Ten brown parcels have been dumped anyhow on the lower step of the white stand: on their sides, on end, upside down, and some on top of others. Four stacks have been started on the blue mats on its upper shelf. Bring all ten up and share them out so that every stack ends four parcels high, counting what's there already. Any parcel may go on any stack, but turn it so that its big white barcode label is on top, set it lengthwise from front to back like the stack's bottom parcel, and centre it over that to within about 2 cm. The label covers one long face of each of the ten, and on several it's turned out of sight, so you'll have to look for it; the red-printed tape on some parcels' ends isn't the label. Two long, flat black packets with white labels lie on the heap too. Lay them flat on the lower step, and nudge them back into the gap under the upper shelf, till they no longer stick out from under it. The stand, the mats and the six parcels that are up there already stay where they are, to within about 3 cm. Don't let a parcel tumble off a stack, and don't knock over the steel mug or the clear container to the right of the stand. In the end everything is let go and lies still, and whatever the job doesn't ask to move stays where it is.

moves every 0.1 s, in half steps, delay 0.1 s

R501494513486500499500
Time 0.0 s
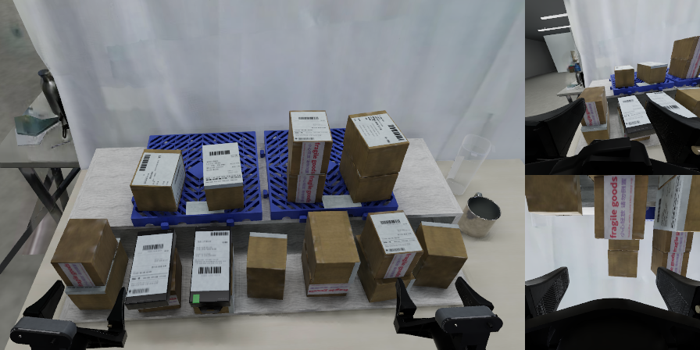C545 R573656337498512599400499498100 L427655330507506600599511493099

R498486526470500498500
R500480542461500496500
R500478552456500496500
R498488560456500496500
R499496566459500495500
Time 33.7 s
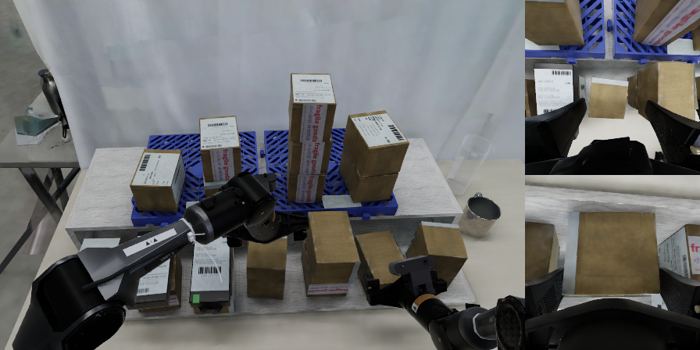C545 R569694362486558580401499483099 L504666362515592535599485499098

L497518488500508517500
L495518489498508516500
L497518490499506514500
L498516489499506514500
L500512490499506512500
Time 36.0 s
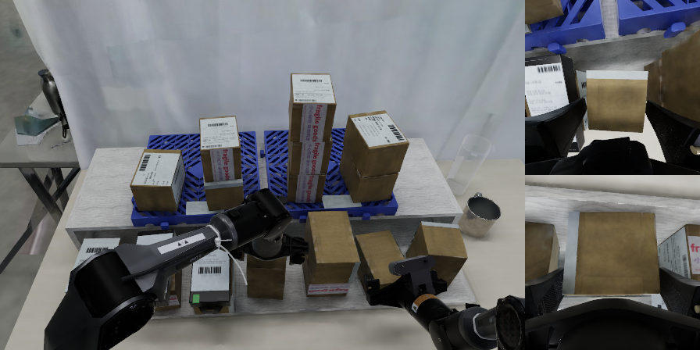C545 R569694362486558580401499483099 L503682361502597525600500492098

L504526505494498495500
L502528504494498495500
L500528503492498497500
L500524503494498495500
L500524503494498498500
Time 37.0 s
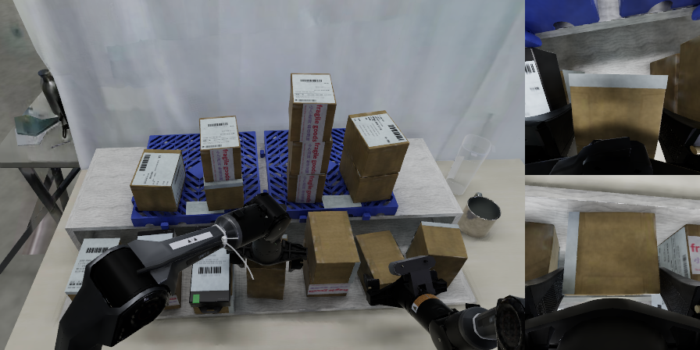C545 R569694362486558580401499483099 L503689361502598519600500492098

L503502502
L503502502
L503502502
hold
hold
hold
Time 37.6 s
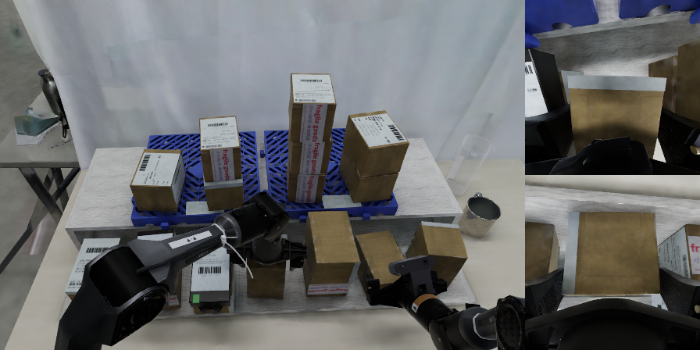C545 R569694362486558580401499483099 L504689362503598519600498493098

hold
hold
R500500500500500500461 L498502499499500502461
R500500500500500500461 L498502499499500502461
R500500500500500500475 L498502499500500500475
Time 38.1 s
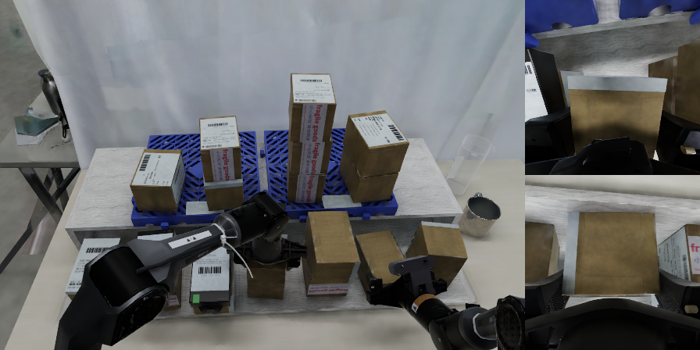C545 R569694362486558580401499483085 L503689362504598519600498493079

R503500500500500500476 L498500499500500500481
R502500501500500500476 L498502499500500500482
R500500500500500500477 L498500499500500500482
hold
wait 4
R501488486 L500480493
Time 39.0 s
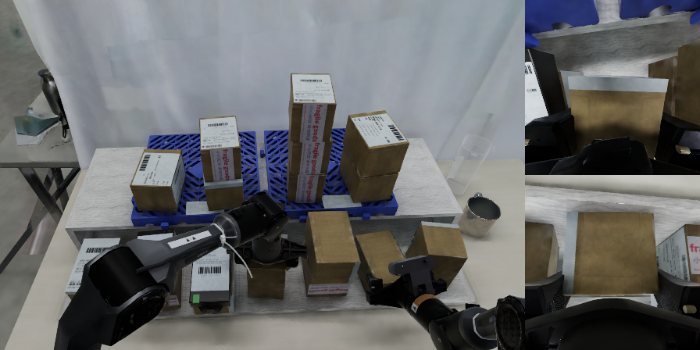C545 R569694362486558580401499483084 L503689362504598519600498493078

R503474472 L499462487503502500490
R502450470500502503490 L495430479509504494490
R500430480504502505490 L494398474514506488490
R499400494514508505490 L495368476523510475490
R498374506524512505490 L495354484530514465490
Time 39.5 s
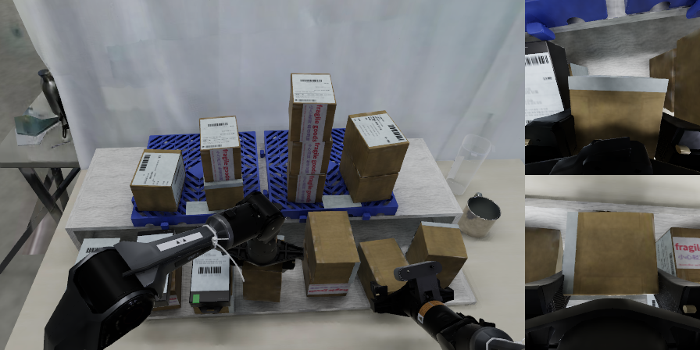C545 R570689354487562577401498485084 L500681357506598521600496491078

R495354516531520512490 L495354489534518460490
R493346520532524521490 L498358496534518456490
R490350517528528530490 L497364500537518455490
R489354515523528536490 L493366503538516454490
R483364510517526545490 L495366504542514456490
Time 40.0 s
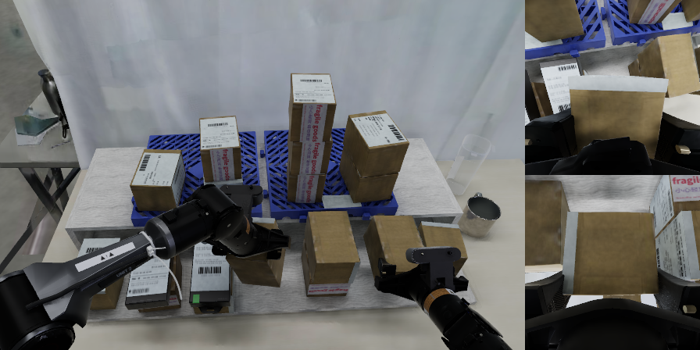C545 R570666356496551586401489502084 L497661354531588535594476477078

R481370506513524547490 L496366505544514456490
R474378501509520549490 L497364508546512457490
R472382497506518549490 L496364509549512456490
R466386493501514550490 L496364512552510459490
R459390488498510550490 L495364514554508460490
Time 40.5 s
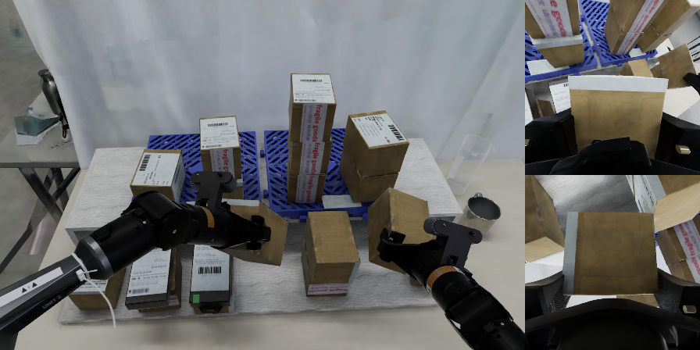C545 R567650356496552585410461519084 L494644353552570549585463462078

R451396482496506549490 L494364515557506462490
R446400479494502550490 L493364517560504462490
R438408473490498547490 L490366520561500463490
R431416470487492545490 L489366522562498466490
R423426464484488543490 L487366528562494468490
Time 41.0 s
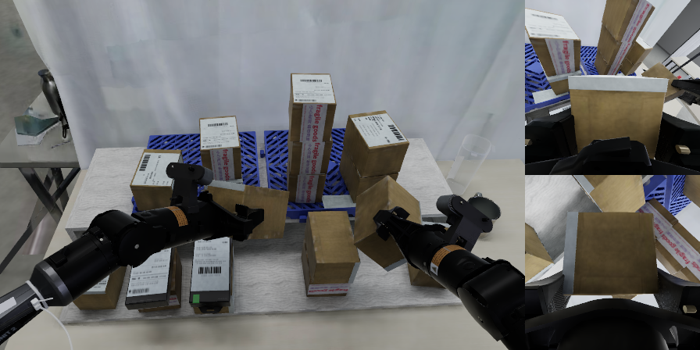C545 R557637351482559579426439529084 L492631355564544563577463448078

R419434461482486542490 L485368531564490470490
R416444456480484538490 L486388522548490475490
R415450454479482536490 L487406515534492480490
R441456469488488526490 L488422506522494484490
R442464468485488524490 L490430503518496486490
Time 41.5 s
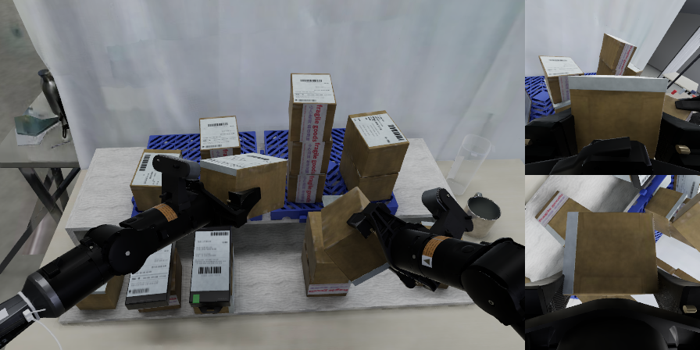C545 R541634342463568564437431536084 L491623359565526571575468442078

R435468463480486525490 L490432503518496486490
R426478456473488527490 L490430503518496486490
R424486452467488528490 L492438504517496487490
R434496455466496527490 L496452502511498491490
R445504460464500523490 L497474500506498495490
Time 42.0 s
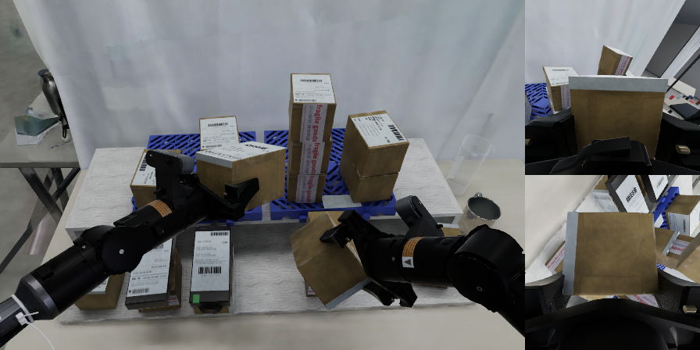C545 R529638334452576544442435549084 L490616359565517574574468441078

R459512465464508523490 L500492500
R469518471462514522490
R480528476463518520490
R488532482463522517490
R497534488464526516490
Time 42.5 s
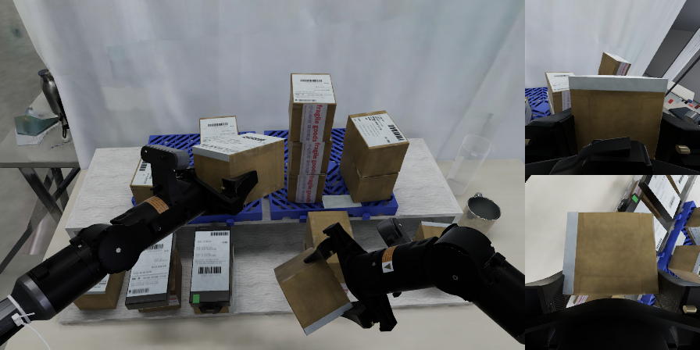C545 R525648327448581526453448571084 L490614359565515574574468441078

R500534490465528517490
R503536492467532515490
R505536494468532517490
R506532499471536516490
R506532502473536517490
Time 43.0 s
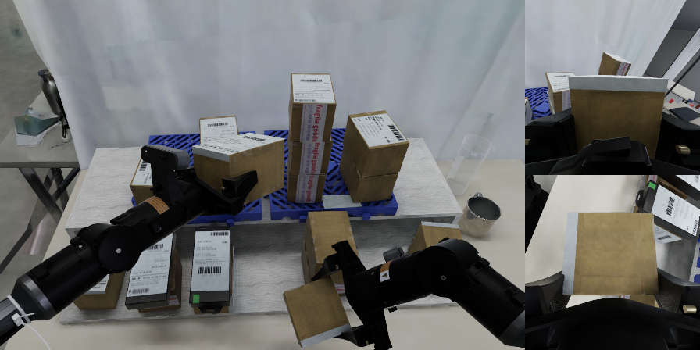C545 R528660324449585516473467590084 L490614360565515574575468441078

R506530505473538517490
R506532505474538516490
R506530505475538514490
R505528506478534514490
R503518507483528513490
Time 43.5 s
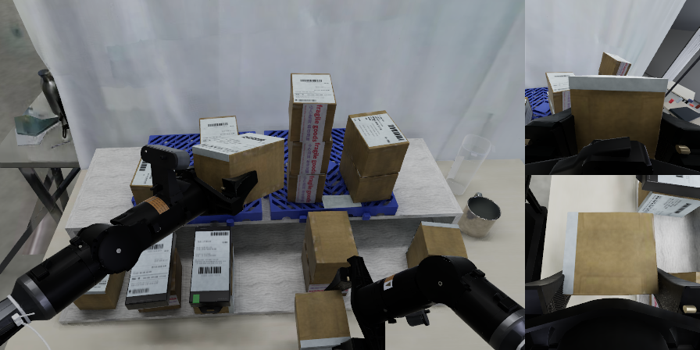C545 R532671323448585512498485599084 L490614360565515574575468441078

R500512507486522512490
R497506508490518510490
R495504506493516510490
R495502506493514510490
R495502506493514510490
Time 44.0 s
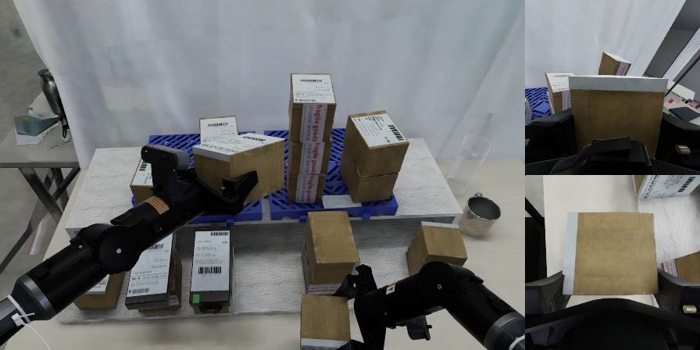C545 R534676322448584511510494599084 L490614359565515574574468441078

R494502505494512508490
R494502505494512508490
R493496507497510508490
R493490507500508507490
R491486506500506507490
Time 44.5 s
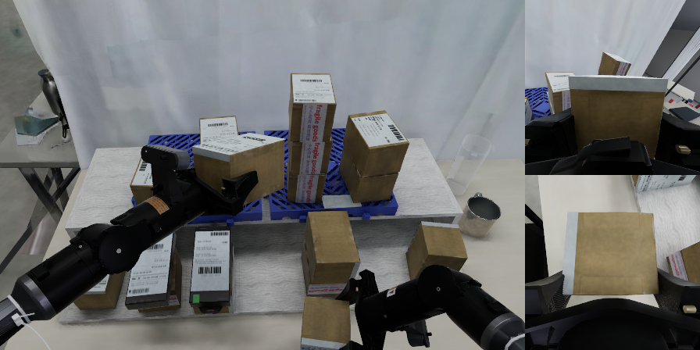C545 R535679322447584510515497599084 L490614359565515574574468441078

R491486506500504507490
R491486506500504507490
R489486505501502506490
R490486503
R493490503
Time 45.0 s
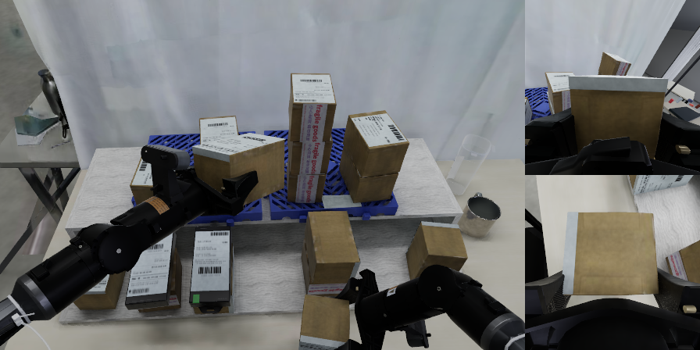C545 R534679322446584511518498598084 L490614359565515574574468441078

R495490504
R496492505
R498494503
hold
hold
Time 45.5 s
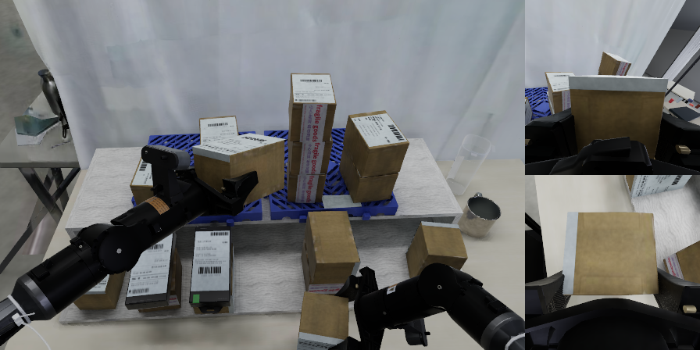C545 R534677323445583512518498598084 L490614359565515574574468441078

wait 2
R501504498499500502490 L495484511511494498490
R501506498497502500490 L491470523525488496490
R502510497 L486460537535480496490
R504514498496504499490 L483456544540474496490
R504520498494504501490 L480460552537468500490
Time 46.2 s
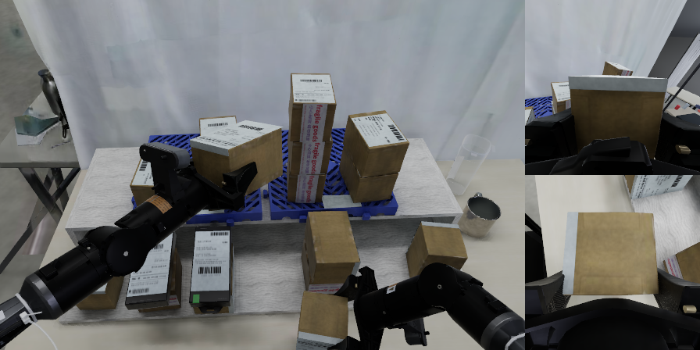C545 R533677323445582512518498598084 L489610364559503581579476443078

R505524496494506501490 L478466558533462502490
R507528497496506499490 L476474564528458506490
R506528499496504499490 L475474566525458506490
R507530500 L474474567521456508490
R506532499 L475476566519456508490
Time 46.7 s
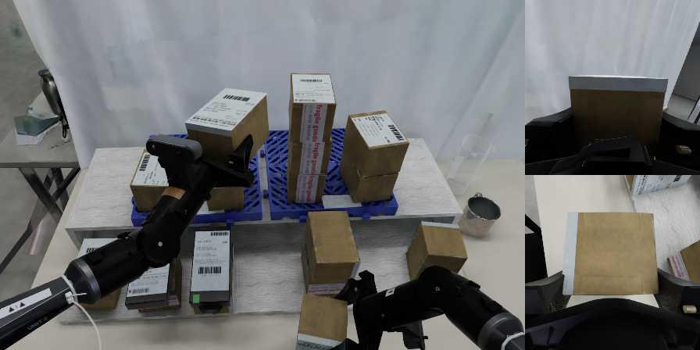C545 R533681323444582511520501598084 L485607377535488593592488463079

R506534499 L475482566515454511490
R506534499 L475488566512454511490
R506534499 L476492567507454510490
R507534497 L478496565506454509490
R505534496 L480510562504458508490
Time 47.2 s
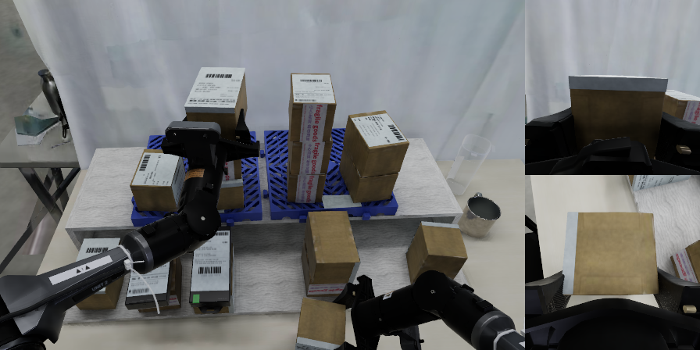C545 R533685323444582511520501598084 L480607392504483598600496496079

R505530496 L485522555505464506490
R505526496 L491520540504476505490
R506522495 L496522526502490504490
R506520492 L497520518
R506520492 L498516513
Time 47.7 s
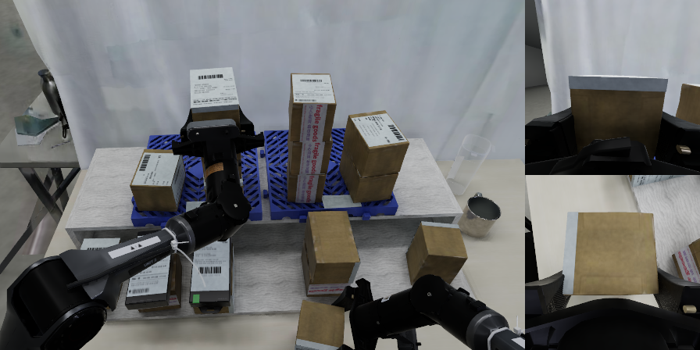C545 R533688324444582512520500598084 L478614400487482598599499513079

R506518492 L500516510
R506518492 L501516508
R506516492 L503512507
R506516492 L503510507
R506516492 L503510507
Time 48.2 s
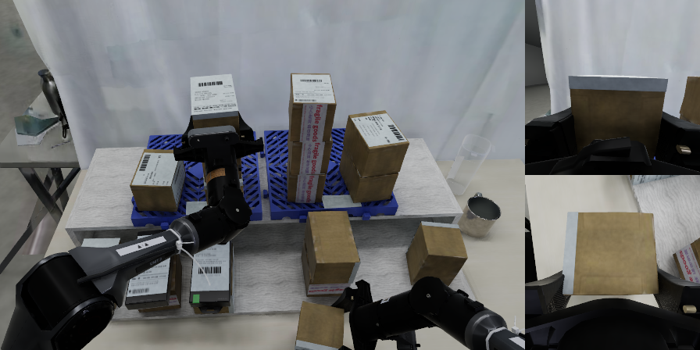C545 R533689324444582512521500598084 L478618401487482598599499513079

R506516492 L501510508
R506516492 L503506507
R506514492 L503504507
R506512492 L502502504
R507512490 L502502504
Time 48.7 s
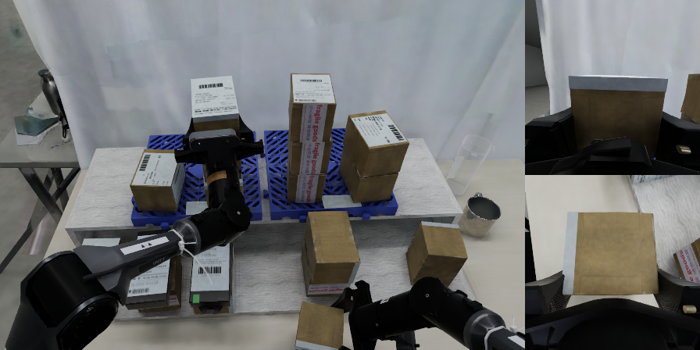C545 R533690324444582512521500598084 L478619402487481597599499513079

R507512490 L502502504
R506510492 L502502504
R504508495 L502502504
R504506495 L503502502
R502506497 L504502501
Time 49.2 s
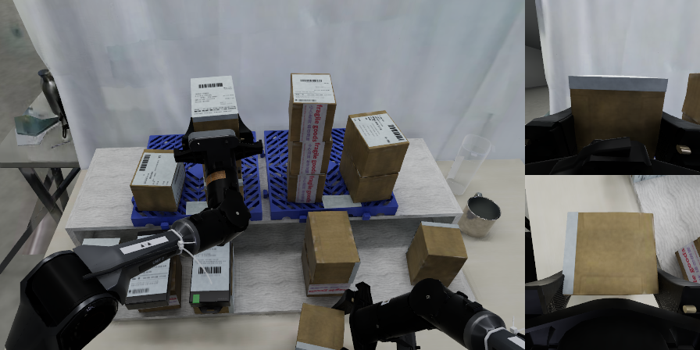C545 R533690323444582512521501598084 L478619402487480597599500513079

R502504497 L504502501
R502504497 L504502501
R502504497
R502504497
R502504497
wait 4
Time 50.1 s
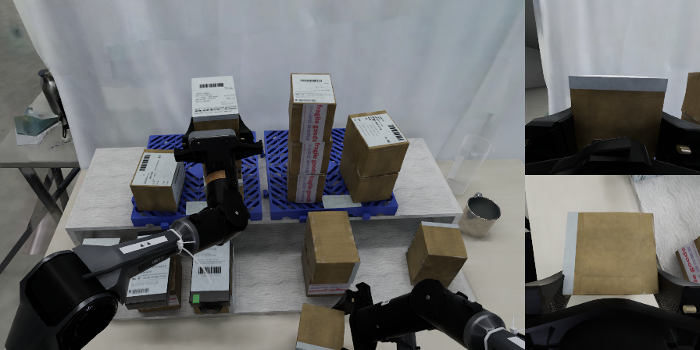C545 R534691323444582512521501598084 L478620402488481597599500512079

R501502498500500497517 L500500500501500498521
R501502498500500497517 L500500500501500498521
R501502498498500499513 L500500500500500500515
L497504500
R498496503 L497506500
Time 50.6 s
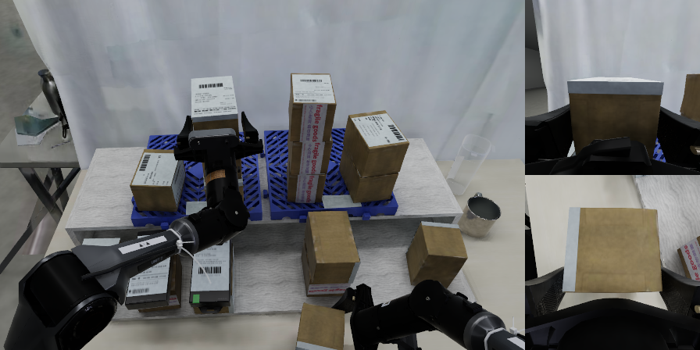C545 R534691323445583511521501598099 L478619402489480597599500512098

R498496503 L499506502
R498496503 L499506502
R498496503 L499506502
R498496503 L499506502
R509478501 L502510484
R520460500503502502500 L503514468
R538442495507494497500 L505522449494500498500
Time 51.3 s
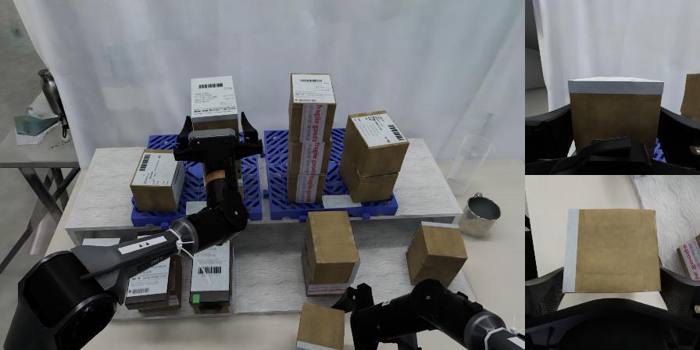C545 R535689323444582512523501597099 L478620401489480597599501512098

R551434490512488494500 L508522434493500500500
R540452489507488493500 L505516449494500498500
R539470491511480488500 L498524444494506505500
R541480495517472483500 L495532435490512510500
R534484497518476486500 L495530445493510510500
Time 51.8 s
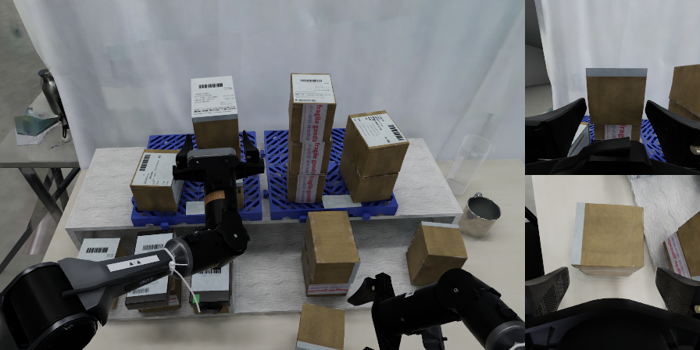C545 R543681323448584513515494599099 L478624389492486599600503509098

R534492500518472481500 L491532451496518512500
R536496504520468480500 L483540455498524516500
R545498510522462476500 L468550459498532516500
R548500512522460474500 L459554465498534516500
R533500506516470482500 L471538479497524510500
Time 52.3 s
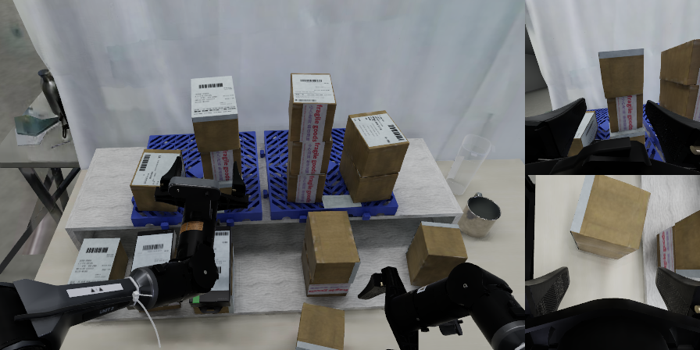C545 R551680325457589515493480598099 L472632380508488599599513494098

R531502508513472482500 L468538482495520506500
R536502511511470481500 L458542482492520504500
R532502511509472484500 L460540484490516503500
R535502516510470483500 L455544484489514502500
R540502519510468480500 L447546484487512501500
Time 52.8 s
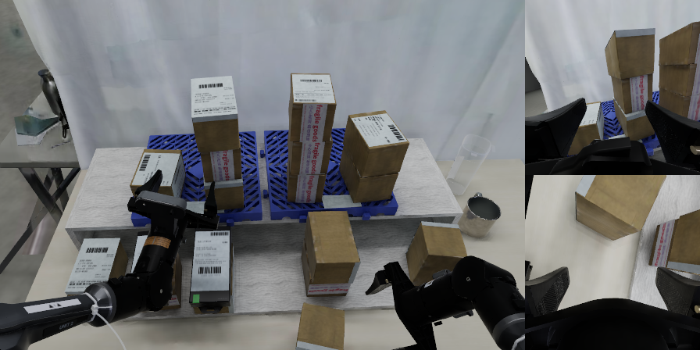C545 R557680328465592515473474593099 L463639377519493598597516483098

R536500519510472483500 L453542486488510499500
R542498523510472480500 L452544485486508499500
R545496530510470480500 L447548484483506500500
R542494528508472481500 L453544486484504498500
R545492533508470481500 L450548484482502497500
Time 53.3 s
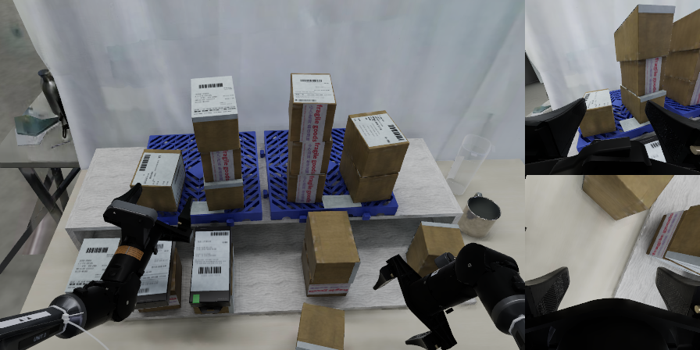C545 R565680333473595515453474584099 L450647375521502598597513479098

R549490538510468480500 L443548483480500498500
R543490533510472483500 L450544484482500497500
R547490537508470481500 L448546483478498496500
R554486544510468480500 L445550480476496495500
R548488540508472481500 L454544482480496498500
